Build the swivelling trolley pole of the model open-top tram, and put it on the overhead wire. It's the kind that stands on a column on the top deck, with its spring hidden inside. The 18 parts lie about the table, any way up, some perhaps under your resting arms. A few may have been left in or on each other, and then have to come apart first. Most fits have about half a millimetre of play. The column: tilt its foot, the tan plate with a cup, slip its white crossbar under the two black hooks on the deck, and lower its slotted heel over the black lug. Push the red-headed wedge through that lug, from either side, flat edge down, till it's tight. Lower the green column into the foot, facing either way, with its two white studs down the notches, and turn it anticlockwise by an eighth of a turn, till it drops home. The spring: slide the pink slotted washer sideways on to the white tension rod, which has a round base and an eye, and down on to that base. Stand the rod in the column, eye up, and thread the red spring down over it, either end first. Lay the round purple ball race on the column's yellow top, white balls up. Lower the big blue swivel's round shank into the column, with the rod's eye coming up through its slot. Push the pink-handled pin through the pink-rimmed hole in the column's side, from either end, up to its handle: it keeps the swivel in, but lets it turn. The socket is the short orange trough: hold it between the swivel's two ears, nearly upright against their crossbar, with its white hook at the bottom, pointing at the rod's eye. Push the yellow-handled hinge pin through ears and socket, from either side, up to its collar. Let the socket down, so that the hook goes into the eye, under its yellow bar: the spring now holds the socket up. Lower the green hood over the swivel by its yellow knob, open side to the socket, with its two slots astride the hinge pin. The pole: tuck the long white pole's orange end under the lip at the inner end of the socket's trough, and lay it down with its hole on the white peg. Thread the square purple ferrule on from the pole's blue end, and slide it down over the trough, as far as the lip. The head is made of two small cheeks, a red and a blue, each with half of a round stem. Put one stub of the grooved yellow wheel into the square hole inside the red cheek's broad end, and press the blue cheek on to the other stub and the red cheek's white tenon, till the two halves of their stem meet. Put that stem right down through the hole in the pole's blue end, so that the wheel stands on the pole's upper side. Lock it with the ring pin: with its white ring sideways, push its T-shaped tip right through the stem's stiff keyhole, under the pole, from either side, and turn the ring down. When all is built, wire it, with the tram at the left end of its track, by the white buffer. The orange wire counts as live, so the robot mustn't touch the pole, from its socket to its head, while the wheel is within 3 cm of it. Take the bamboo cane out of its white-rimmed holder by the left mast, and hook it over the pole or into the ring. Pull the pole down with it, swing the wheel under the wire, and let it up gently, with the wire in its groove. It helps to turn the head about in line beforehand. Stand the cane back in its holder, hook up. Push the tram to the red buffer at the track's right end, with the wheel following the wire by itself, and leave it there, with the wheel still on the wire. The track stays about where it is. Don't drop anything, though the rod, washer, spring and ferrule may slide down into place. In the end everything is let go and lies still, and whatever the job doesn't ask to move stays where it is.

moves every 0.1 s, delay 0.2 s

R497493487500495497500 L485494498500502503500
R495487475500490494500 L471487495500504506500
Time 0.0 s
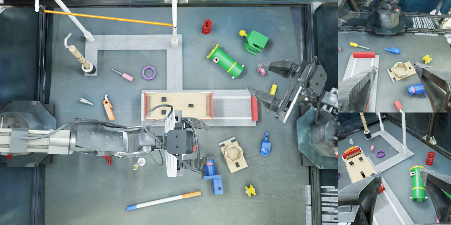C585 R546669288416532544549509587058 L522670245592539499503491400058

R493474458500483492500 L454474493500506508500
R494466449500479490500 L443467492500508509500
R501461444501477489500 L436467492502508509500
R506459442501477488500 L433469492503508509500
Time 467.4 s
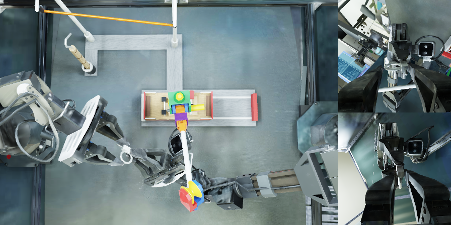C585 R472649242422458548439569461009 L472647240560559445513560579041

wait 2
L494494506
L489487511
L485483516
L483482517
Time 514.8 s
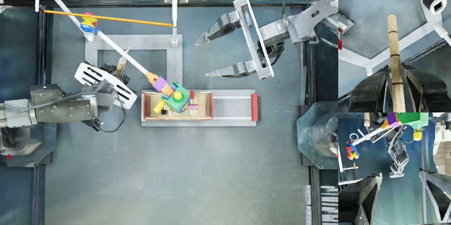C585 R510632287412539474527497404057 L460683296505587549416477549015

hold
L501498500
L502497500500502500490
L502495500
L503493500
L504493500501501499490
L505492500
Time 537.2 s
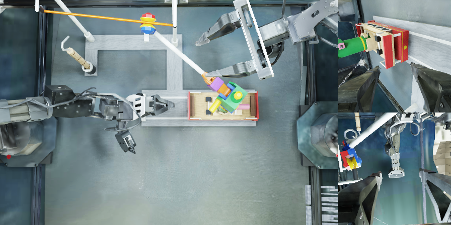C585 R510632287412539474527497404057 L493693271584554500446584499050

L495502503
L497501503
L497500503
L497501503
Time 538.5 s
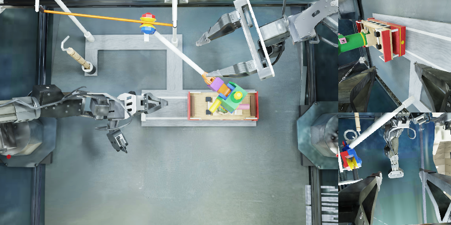C585 R511632287412539474527496404057 L489691272584554501446584499057

R531474508
R532473508
R528475507
R525478506
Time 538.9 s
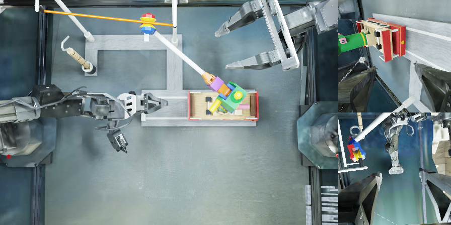C585 R520626290412539474527495404057 L489691272584554501446584499057

R515486503
R507492501
R502495500
R501496499
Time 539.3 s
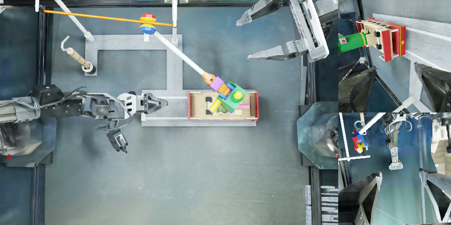C585 R528621292412539474526496404057 L489691272584554501446584499057

R500496499
hold
hold
hold
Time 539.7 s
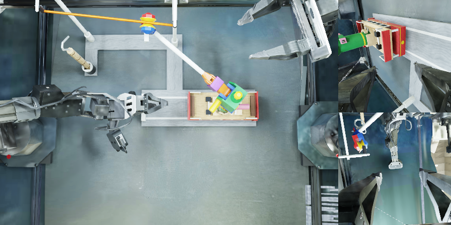C585 R528620292412539474526496404057 L489691272584554501446584499057

hold
hold
hold
hold
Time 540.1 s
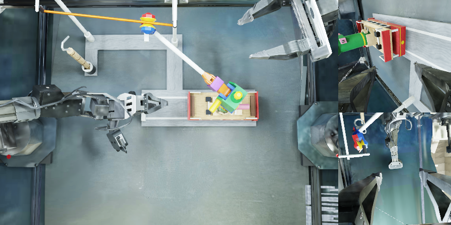C585 R528619292412539474526496404057 L489691272584554501446584499057

hold
hold
hold
hold
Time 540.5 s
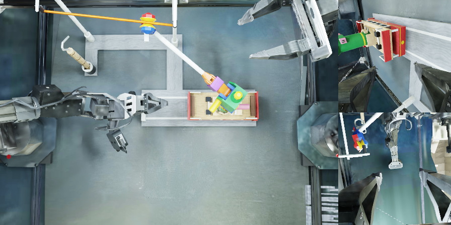C585 R528619292412539474526496404057 L489691272584554501446584499057

hold
hold
hold
hold
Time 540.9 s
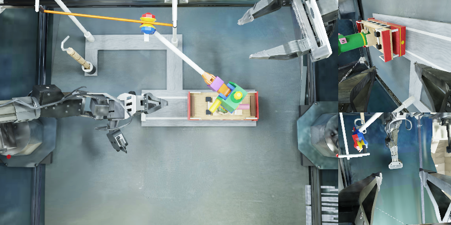C585 R528619292412539474526496404057 L489691272584554501446584499057

done
